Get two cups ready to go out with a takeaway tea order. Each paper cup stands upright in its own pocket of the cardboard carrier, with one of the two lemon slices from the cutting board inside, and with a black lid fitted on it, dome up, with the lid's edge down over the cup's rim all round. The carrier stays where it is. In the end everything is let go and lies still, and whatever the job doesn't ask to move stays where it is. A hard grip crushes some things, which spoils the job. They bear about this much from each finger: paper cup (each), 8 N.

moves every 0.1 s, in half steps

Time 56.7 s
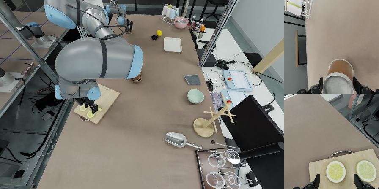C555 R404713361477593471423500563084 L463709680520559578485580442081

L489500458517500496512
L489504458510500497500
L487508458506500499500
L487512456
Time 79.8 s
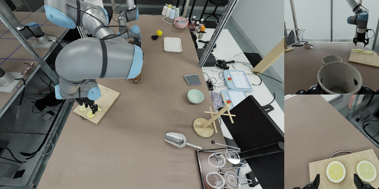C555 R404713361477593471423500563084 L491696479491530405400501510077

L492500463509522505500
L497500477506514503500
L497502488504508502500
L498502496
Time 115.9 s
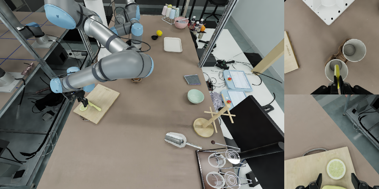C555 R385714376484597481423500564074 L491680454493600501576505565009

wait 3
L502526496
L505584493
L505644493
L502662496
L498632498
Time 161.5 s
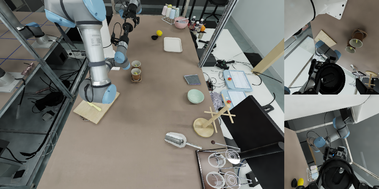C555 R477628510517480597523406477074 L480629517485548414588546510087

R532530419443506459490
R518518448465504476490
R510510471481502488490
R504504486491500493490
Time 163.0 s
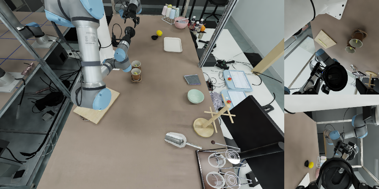C555 R481632502518501598505400501074 L480629517485548414588546510087

R529548510460504467490
R534560506450502462490
R538570501443500455490
R541580493435498452490
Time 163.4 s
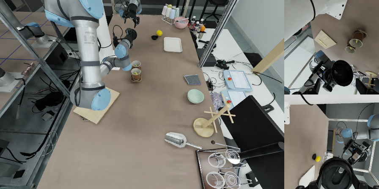C555 R485639503520517596490402520074 L480629517485548414588546510087

R544586483428494449490
R546592471422490448490
R543596457418484448490
R541598443415480450490
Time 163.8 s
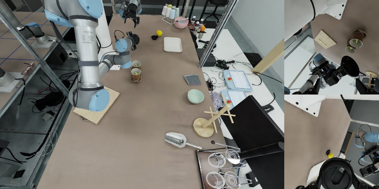C555 R490649500524542588469418548074 L480629517485548414588546510087

R537598426413474453490
R533596411412470457490
R528592399412466463490
R522586388413462467490
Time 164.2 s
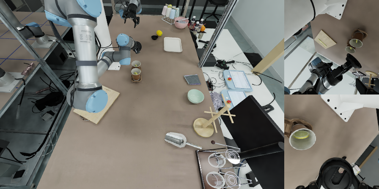C555 R494661491525566571449447568074 L480629517485548414588546510087

R515578379417460474490
R505570372420458480490
R500560369425458485490
R493550370431460492490
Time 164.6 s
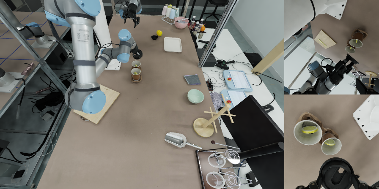C555 R496670476522584549433476571074 L480629517485548414588546510087

R489540374436460494490
R484532381444464499490
R483524393451468502490
R483518407459472503490
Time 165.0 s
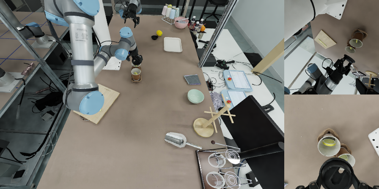C555 R494674462517594530423494563074 L480629517485548414588546510087

R485512424467478504490
R487508444477484503490
R490504465486490502490
R494502479492494501490
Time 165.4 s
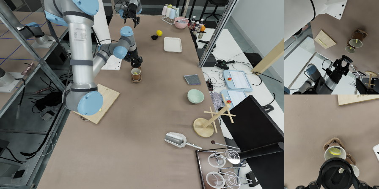C555 R493675455514597521418499558074 L480629517485548414588546510087

R497502490
R499500494
R500500496
hold
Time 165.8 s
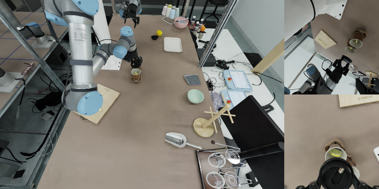C555 R492675454514597520418500557074 L480629517485548414588546510087

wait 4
R498544502494500503490
R493622505482500512490
R489664507476500515490
R489644505480500514490
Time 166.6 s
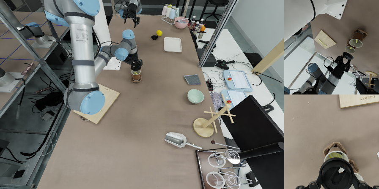C555 R492685454511598515418500557074 L480629517485548414588546510087

R491604505485500508490
R494560503491500505490
R496532502
R498516502
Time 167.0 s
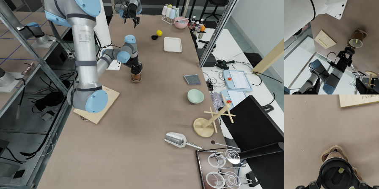C555 R491695454508599510418501557074 L480629517485548414588546510087

R498508502
R498504502
hold
hold
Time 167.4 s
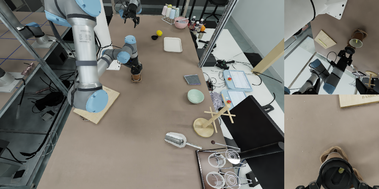C555 R491696454507599509418501557074 L480629517485548414588546510087

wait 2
R502502500496500502490
R504510502487500508490
R505514505478500515490
R505516507476500517490
R503512504480500514490
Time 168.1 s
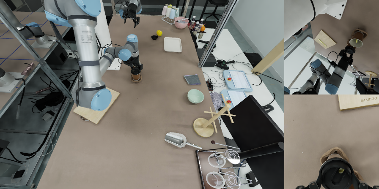C555 R491697455503600502418501557074 L480629517485548414588546510087

R504506502487502508490
R502502502493500505490
hold
hold
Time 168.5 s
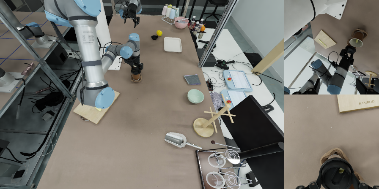C555 R492698455500600498418501557074 L480629517485548414588546510087

hold
hold
hold
hold
hold
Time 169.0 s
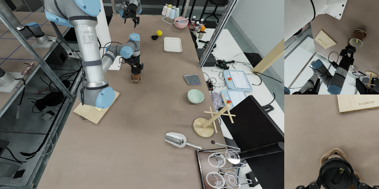C555 R492698455499600498418501557074 L480629517485548414588546510087

R500500498500502500514
R500500498500502500514
R500500498500502500514
R500500500500500500514
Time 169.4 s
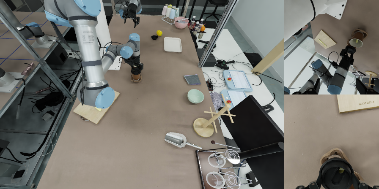C555 R492698455499600498418501557081 L480629517485548414588546510087

R500500500500500500514
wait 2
R503464504
R503402504
R500370502
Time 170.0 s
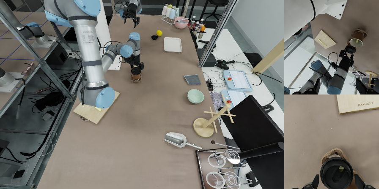C555 R492694455499600498418501557088 L480629517485548414588546510087

R500384502
R498416500
R498452500
R498476500
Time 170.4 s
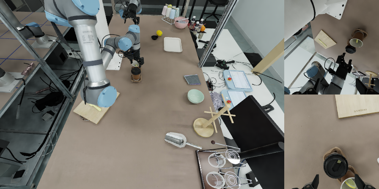C555 R492683455499600498418501557088 L480629517485548414588546510087

R498488500
R500494500
hold
hold
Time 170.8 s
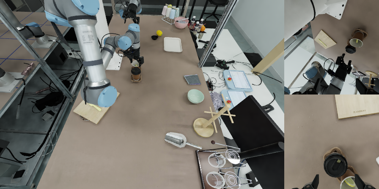C555 R492681455499600498418501557088 L480629517485548414588546510087

hold
R500504500
R500504500
R500504500
hold
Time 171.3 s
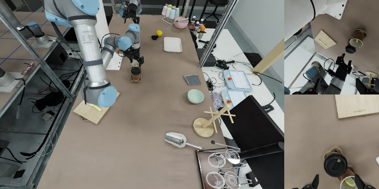C555 R492681455500600498418501557088 L480629517485548414588546510087

hold
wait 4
L525532513508496497500
L592618555533490490500
L687734639567478482500
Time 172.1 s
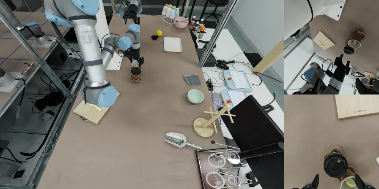C555 R492682455499600498418501557088 L484633519487552416589544513087

L675718634562480483500
L639674615550484486500
L689730706572478487500
L647678671556482491500
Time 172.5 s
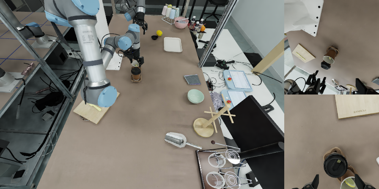C555 R492682455499600498418501557088 L504659535498573431590532531087

L618642643545486493500
L666700762569478494500
L631658719557482497500
L605628684547486498500
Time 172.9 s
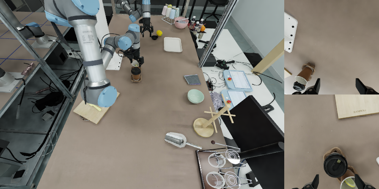C555 R492682455499600498418501557088 L522680559504587451588520544087

L629666804568478504500
L597628747554482504500
L576600705542484505500
L579618798555478511500
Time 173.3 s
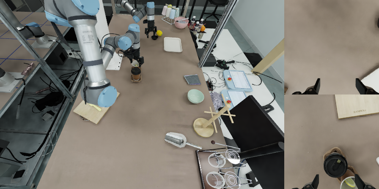C555 R492682455499600498418501557088 L534695588506596472584510554087

L556590736543482509500
L542570690535486508500
L534574740541482513500
L523564728537482512500
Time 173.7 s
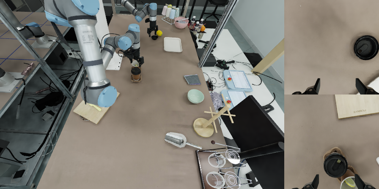C555 R492682455499600498418501557088 L540705614504599489580504560087

L517550689531486512500
L508534634521490509500
L503518577511494505500
L501510540506498503500
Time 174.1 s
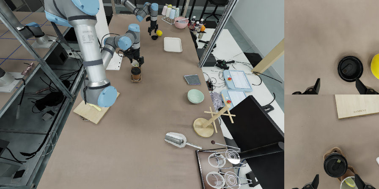C555 R492682455500600498418501557088 L542710633500600499577500564087

L500504520
L501502510
L499502506
hold
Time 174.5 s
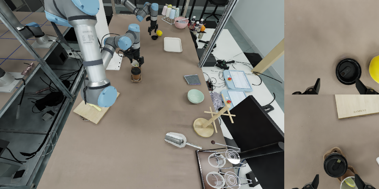C555 R492682455500600498418501557088 L542711635500600500576500565087

hold
hold
hold
L500498496
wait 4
L504530498
L509588505
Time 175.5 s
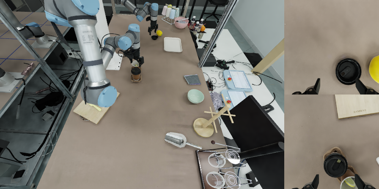C555 R492682455499600498418501557088 L542711635500600500576500565087

L511618509
L509606509
L505578509
L501546506
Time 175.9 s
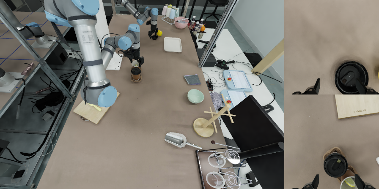C555 R492682455499600498418501557088 L543723635500600500576500564087

L500524504
L500514504
L500508502
L500504502
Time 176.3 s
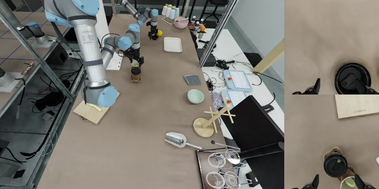C555 R492682455499600498418501557088 L543725636500600500576500564087

hold
hold
hold
hold
L500498500500500500460
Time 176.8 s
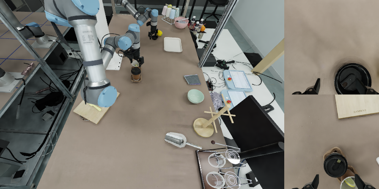C555 R492682455499600498418501557088 L543726636500600500576500565087

L500498500500500500460
L500498500500500500460
hold
L500498500500500500460
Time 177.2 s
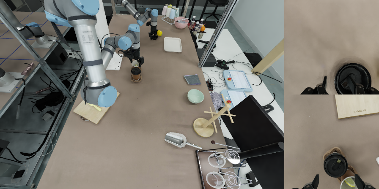C555 R492682455499600498418501557088 L543725636500600500576500564052

L500500500500500500460
L500500500500498500460
L500500500500498500460
L500500500500498500466
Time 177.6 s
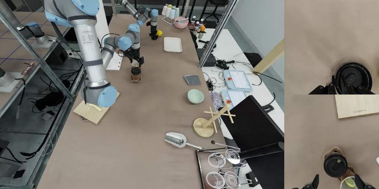C555 R492682455499600498418501557088 L543725636500600500576500565018

L500500500500500500481
L500500502500500500483
L500500502500500500484
L502464500500500500484
L502398500
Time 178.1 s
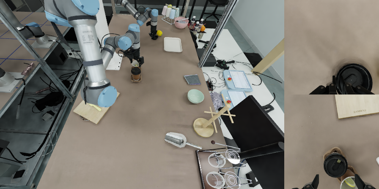C555 R492682455499600498418501557088 L543724636500600500576500565016

L500362500
L500378500
L498412502
L498448502
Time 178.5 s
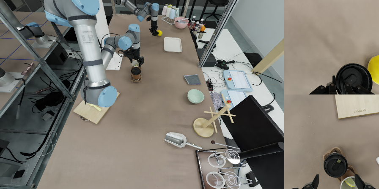C555 R492682455499600498418501557088 L543710636500600500576500565016

L500474500
L500488500
L500494500
hold
